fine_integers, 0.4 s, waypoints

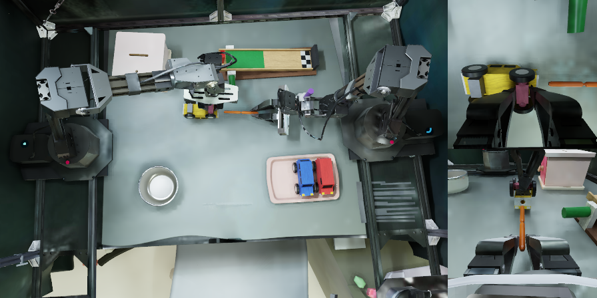R 77 -90 37, 10 94 -34, 100 -10 1, 7. L 92 46 68, -2 2 -100, -9 -100 -2, 16. Camera -213 25 1029, 18 -1 -98, -6 -100 0
7663,-8980,3684,-15437,-14033,-10898,724,9191,4579,6823,-31191,1480,313,1570

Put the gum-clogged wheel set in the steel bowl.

7667,-8963,3694,-15435,-14018,-10899,0,4980,7463,12335,-30994,3633,216,0
